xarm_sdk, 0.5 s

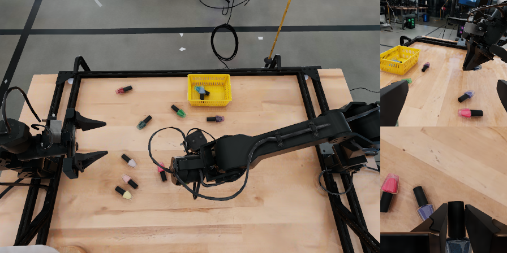R 11 -10 89, 42 26 -87, 50 -87 -2, 14. L 36 233 179, 19 -97 -12, -97 -20 10, 80. Camera -197 13 742, 42 -1 -91, -2 -100 0
right.set_servo_cartesian([10.7, -10.3, 88.6, -178.6, -29.4, 29.4])
right.set_gripper_position(151)
left.set_servo_cartesian([36.0, 233.4, 179.1, 139.8, -80.9, -38.4])
left.set_gripper_position(850)

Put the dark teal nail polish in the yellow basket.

right.set_servo_cartesian([146.9, -52.1, 88.8, -179.8, -29.6, 8.8])
right.set_gripper_position(0)
left.set_servo_cartesian([36.1, 233.4, 179.0, 139.8, -80.9, -38.4])
